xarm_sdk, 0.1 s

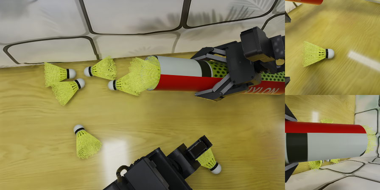R 390 -115 180, 3 84 -54, 100 2 8, 66. L 246 -88 99, 34 -46 -82, -41 71 -57, 89. Camera 152 27 844, 31 -4 -95, -11 -99 0
right.set_servo_cartesian([390.1, -115.3, 180.2, 171.5, -57.2, 98.2])
right.set_gripper_position(525)
left.set_servo_cartesian([245.7, -87.6, 98.8, -145.3, 3.0, -148.2])
left.set_gripper_position(706)

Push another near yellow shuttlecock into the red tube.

right.set_servo_cartesian([390.0, -115.3, 180.1, 171.5, -57.1, 98.2])
right.set_gripper_position(196)
left.set_servo_cartesian([245.3, -88.7, 93.7, -145.9, 2.2, -148.2])
